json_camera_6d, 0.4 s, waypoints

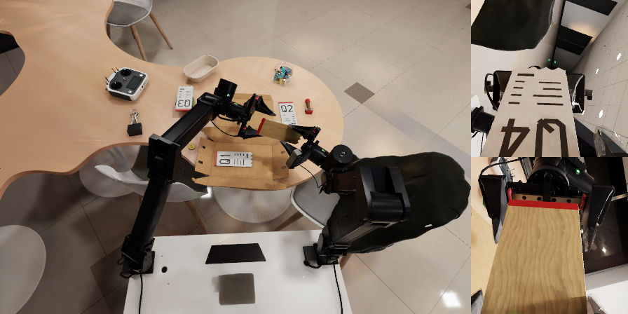R 182 -74 848, -76 -58 28, 26 -68 -69, 70. L 110 -111 855, 93 37 0, 27 -67 -69, 88. Camera 875, 1 -53 -85
{"right": {"position": [0.182, -0.074, 0.848], "rotation": [-0.590, 0.454, -0.668, 0.261, -0.675, -0.690], "gripper": 0.070}, "left": {"position": [0.110, -0.111, 0.855], "rotation": [0.256, -0.638, 0.726, 0.272, -0.673, -0.688], "gripper": 0.088}}

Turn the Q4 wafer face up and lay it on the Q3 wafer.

{"right": {"position": [0.095, -0.041, 0.812], "rotation": [-0.221, 0.488, -0.844, 0.146, -0.839, -0.524], "gripper": 0.064}, "left": {"position": [0.025, -0.059, 0.825], "rotation": [0.170, -0.489, 0.856, 0.148, -0.846, -0.512], "gripper": 0.088}}
